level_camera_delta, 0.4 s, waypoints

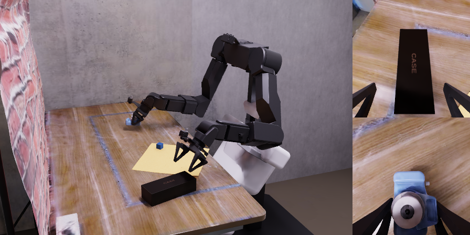R -233 739 1964, -59 80 10, 16 0 99, 55. L 28 672 1310, -59 70 -40, -56 0 83, 98. Camera 791, 0 34 94, 100 0 0

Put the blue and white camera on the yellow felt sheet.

R562485413500446500460 L500500500500500500501
